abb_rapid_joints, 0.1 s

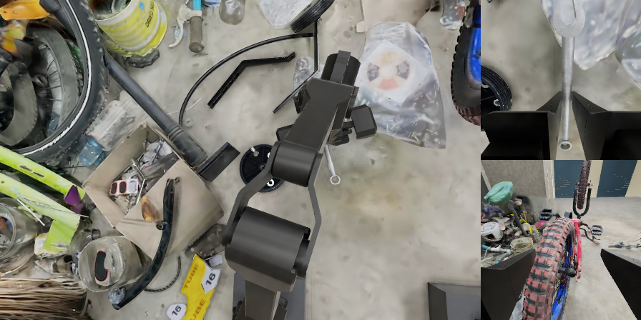R joints 0 67 89 -34 -1 1, 360 -187 548, 98 2 -21, 1 -100 -2, 86. L joints -17 123 75 -42 0 -32, 355 82 47, 1 0 -100, 25 -97 0, 9. Camera 179 96 743, 18 24 -95, 4 -97 -23
T_ROB_R: MoveAbsJ [0.2,67.4,89.4,-33.8,-1.0,0.8], vmax, fine, tool0;
T_ROB_R: g_MoveTo 85.7;
T_ROB_L: MoveAbsJ [-17.0,122.6,74.6,-41.6,-0.3,-31.7], vmax, fine, tool0;
T_ROB_L: g_MoveTo 9.2;

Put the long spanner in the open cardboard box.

T_ROB_L: MoveAbsJ [-13.6,122.8,77.0,-43.7,-0.3,-26.2], vmax, fine, tool0;
T_ROB_L: g_MoveTo 0.0;
